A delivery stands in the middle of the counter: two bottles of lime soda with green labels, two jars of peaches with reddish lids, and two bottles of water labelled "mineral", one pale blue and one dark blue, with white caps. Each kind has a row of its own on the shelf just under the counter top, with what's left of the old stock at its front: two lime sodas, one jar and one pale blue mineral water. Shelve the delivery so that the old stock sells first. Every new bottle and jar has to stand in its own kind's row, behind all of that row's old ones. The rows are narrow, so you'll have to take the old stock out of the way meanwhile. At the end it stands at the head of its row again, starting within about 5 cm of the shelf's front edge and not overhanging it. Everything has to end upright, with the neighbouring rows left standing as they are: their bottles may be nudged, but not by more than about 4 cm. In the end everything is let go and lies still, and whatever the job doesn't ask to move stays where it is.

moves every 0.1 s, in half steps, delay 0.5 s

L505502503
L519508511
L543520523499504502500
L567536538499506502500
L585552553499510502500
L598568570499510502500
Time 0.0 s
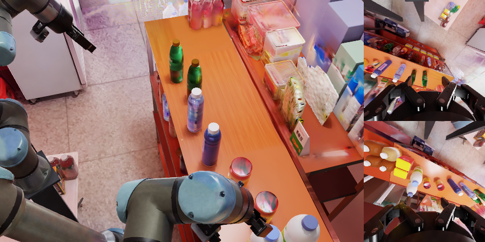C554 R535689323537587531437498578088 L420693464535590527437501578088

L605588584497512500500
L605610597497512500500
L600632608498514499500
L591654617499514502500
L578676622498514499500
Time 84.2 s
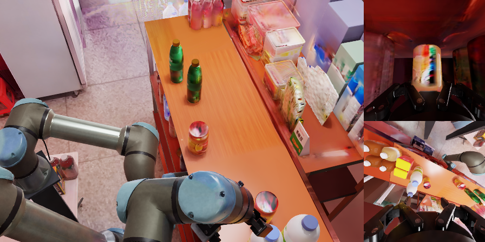C554 R535689323537587531437498578088 L555864434594522524475500597075

L500508503
L500506503
L502506501
L502506501
L502506501
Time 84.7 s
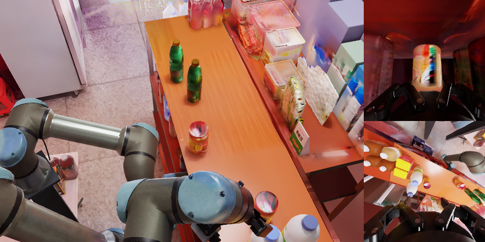C554 R535689323537587531437498578088 L556865434594522524475500597075

L499502502
hold
hold
hold
hold
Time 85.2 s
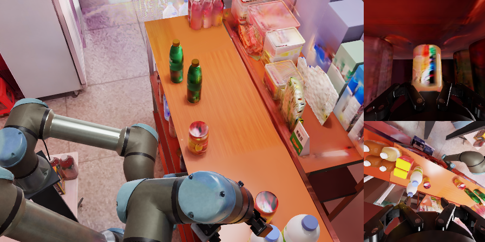C554 R535689323537587531437498578088 L557867434594522524475500597075

L502500501500500500514
L502500501500500500513
L475474494500500500513
L449450486500500500508
L425422478
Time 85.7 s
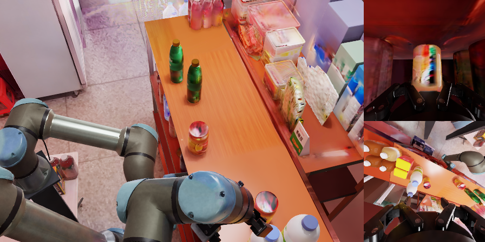C554 R535689323537587531437498578088 L556867434594522524475500597075

L421414476
L414410476
L415410474
L417410468
L419412465
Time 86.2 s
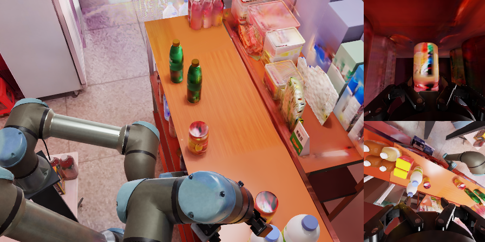C554 R535689323537587531437498578088 L550861433594523524475500597088

L424414451
L428416442
L433416432
L433416435
L432416434
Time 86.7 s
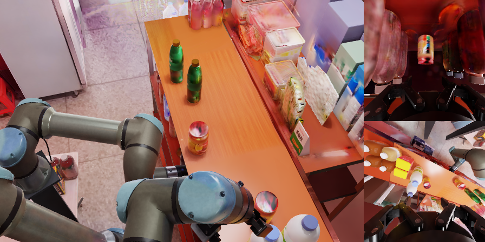C554 R535689323537587531437498578088 L531841428594523525475500597087

L432416434
L432416434
L432416434
L448410431500504500500
L465402428500508500500
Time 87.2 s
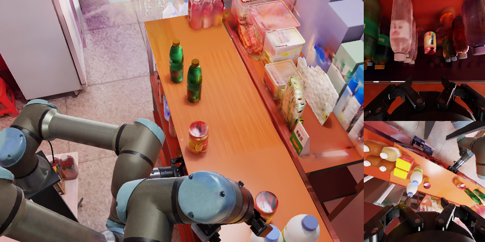C554 R535689323537587531437498578088 L515822414594523525475500597087

L506398436500512500500
L533402443498514499500
L566406449498518499500
L572410453500518500500
L570422464500516500500
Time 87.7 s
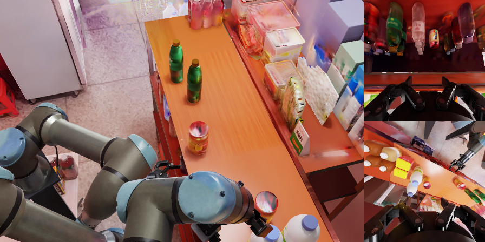C554 R535689323537587531437498578088 L500803399595523523476500597087

L558434470500514500500
L532464483498508499500
L513486492
hold
hold
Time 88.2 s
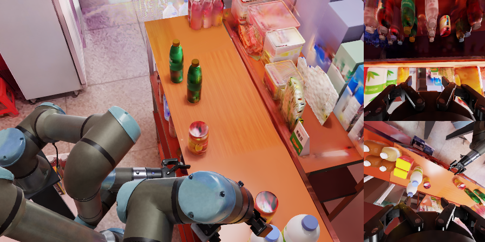C554 R535689323537587531437498578088 L511781387597523512488500599087

hold
hold
L515508486500504500500
L552524454500514503500
L600544419500526503500
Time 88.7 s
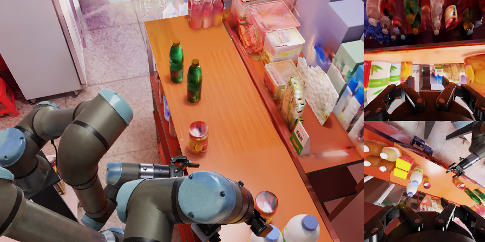C554 R535689323537587531437498578088 L516775384597522507493500600087

L629554398499536502500
L633552399500538500500
L615540415501534498500
L578526445501524498500
L533512477500512500500
L508506496
hold
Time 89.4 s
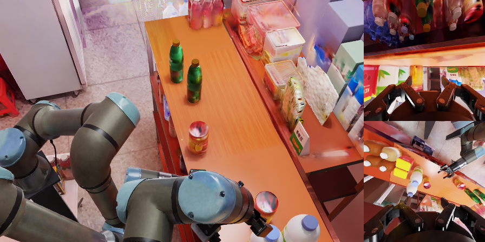C554 R535689323537587531437498578088 L534782369597523490510501600087

L504500501
hold
L504498501
hold
hold
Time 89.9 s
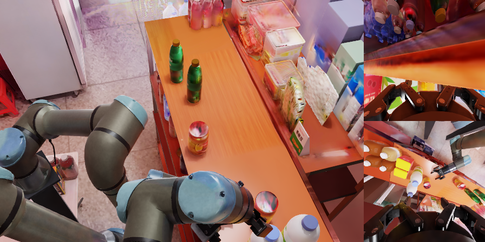C554 R535689323537587531437498578088 L546787360595523477523500597087

L494488501
L489478502
L489460502
L496450499
L500444500
L501444498
L500464500
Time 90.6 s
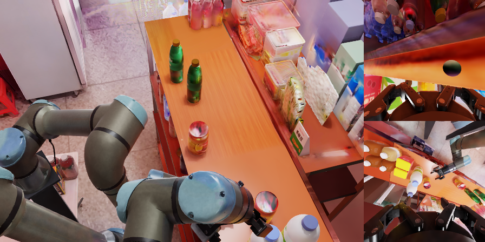C554 R535689323537587531437498578088 L546786360595523477523500597087

L500482500
hold
hold
L512496496
L523496495
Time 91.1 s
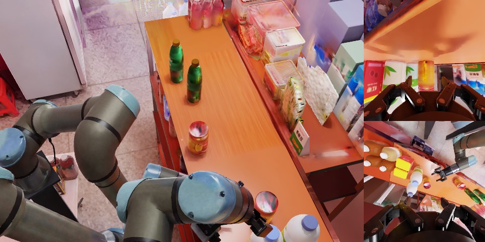C554 R535689323537587531437498578088 L545776360595523477523500597087

L532494493
L531498495
L532500493
L531500495
L530500496
L530500496
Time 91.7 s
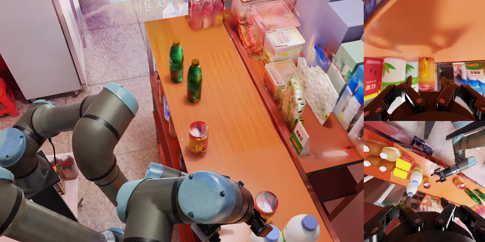C554 R535689323537587531437498578088 L548774359595523477523500597087

L531500495
L529500494
L525500496
L524502497
L521502498
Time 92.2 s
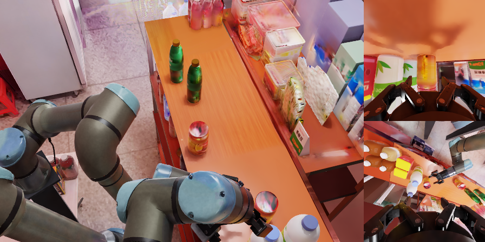C554 R535689323537587531437498578088 L555773358595523477523500597087

L520502497
L514502498
L513502499
L513502499
L513502499
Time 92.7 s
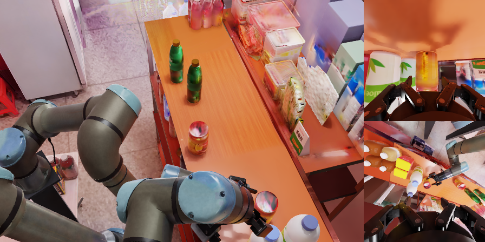C554 R535689323537587531437498578088 L561772357595523477523500597087

L511502498
L511502498
L511502498
L510504500
L509504501
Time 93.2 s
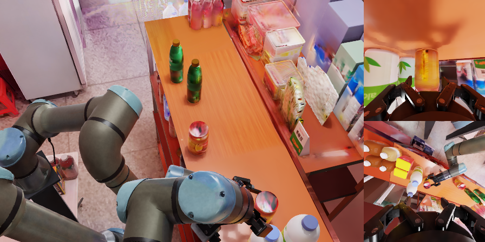C554 R535689323537587531437498578088 L564772356595523477523500597087

L507504500
L507502500
L506502499
L506502499
L504504501
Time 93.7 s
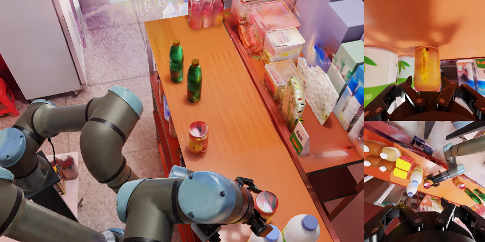C554 R535689323537587531437498578088 L567772355595523477523500597087

L506504502
L506504502
L507504500
L506504499
L506502499
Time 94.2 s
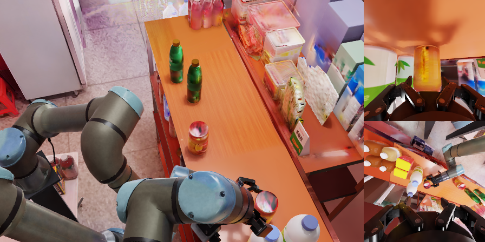C554 R535689323537587531437498578088 L568771355595523477523500597087

L504502501
L506502499
L504504501
L502504501
L500504503
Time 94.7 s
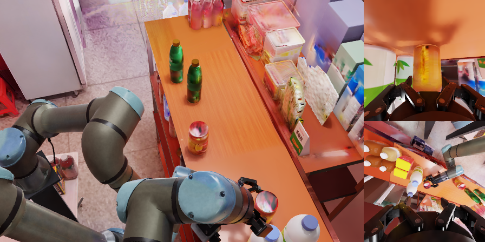C554 R535689323537587531437498578088 L569771355595523477523500597087

hold
hold
hold
hold
hold
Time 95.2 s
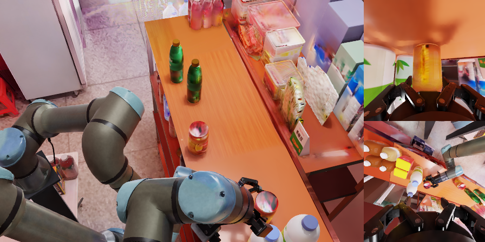C554 R535689323537587531437498578088 L570772355595523477523500597087

hold
L500500500500500500460
L500500500500500500460
L500500500500500500460
L500500500500500500460
L494468501500500500460
L492436501500500500460
L460414508
L435414515
L421432518
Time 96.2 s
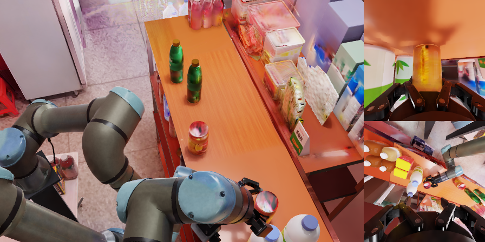C554 R535689323537587531437498578088 L570772355595523477524500597073

L432438513
L459462505
L483476500
L501490498
L501492498
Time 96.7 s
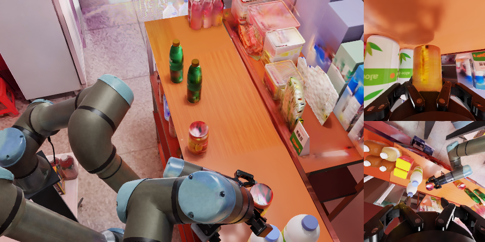C554 R535689323537587531437498578088 L562760357594524477523500597073

L501492498
L498494499
L498494499
L500496500
hold
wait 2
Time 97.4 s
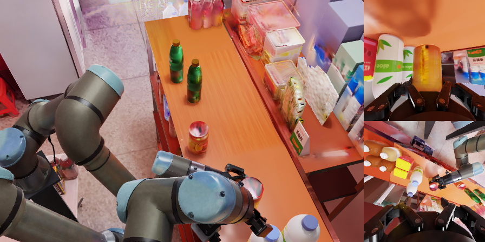C554 R535689323537587531437498578088 L555754359594523477523500597073

hold
L490506503
L466520510
L429536521
L392548531
L364552543
L344546551
L335534557
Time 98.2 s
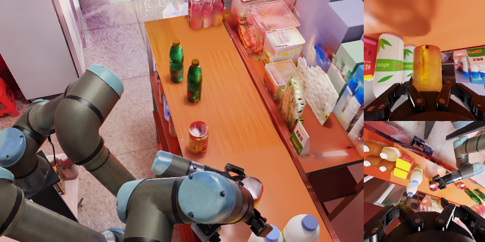C554 R535689323537587531437498578088 L554754359595523477524500597073

L333518558
L345504559
L365492551
L397488542
L435490525
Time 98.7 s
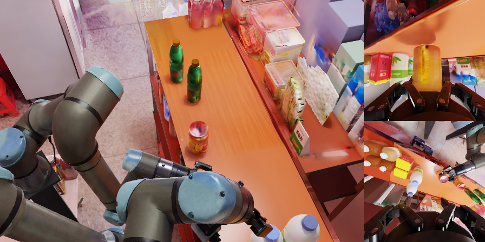C554 R535689323537587531437498578088 L527764368595523477523500597073

L470494511
L492500501
hold
hold
hold
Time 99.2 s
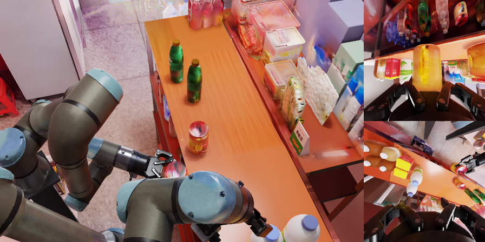C554 R535689323537587531437498578088 L496764379595523477523500597073

L500512507
L500540527
L498580558
L488614582
L471634600
L450640602
L436632594
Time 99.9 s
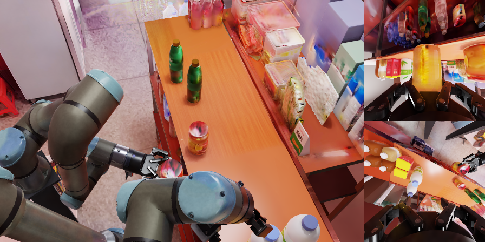C554 R535689323537587531437498578088 L494765381595523477524500597073

L433610573
L452572547
L476532520
L495508504
hold
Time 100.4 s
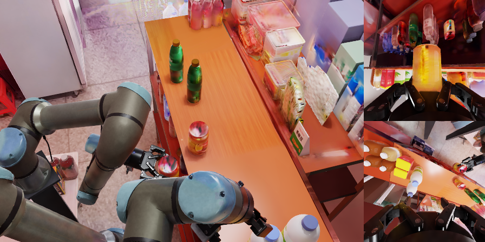C554 R535689323537587531437498578088 L488791400595523477523500597073

hold
hold
L506510502500498500490
L525536510500492500490
L550572519500486500490
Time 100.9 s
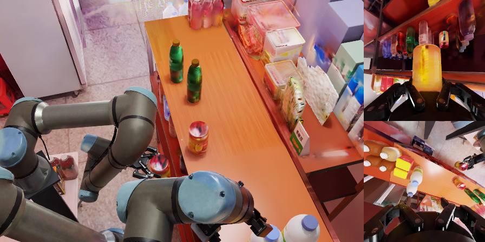C554 R535689323537587531437498578088 L480803408595523477523500597073

L574606528500480503490
L587630533500476503490
L594644537500472503490
L593652539500470500490
L588650538500470500490
L578640536500470500490
L567624530500474500490
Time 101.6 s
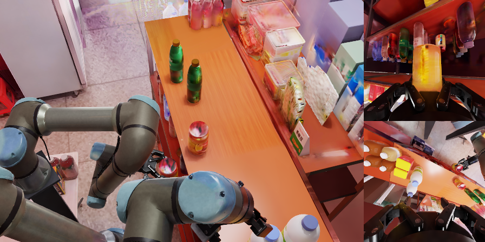C554 R535689323537587531437498578088 L490817412596523486514500599073

L550602526501476498490
L536578518501482498490
L519548511500488500490
L508522506
L502506501
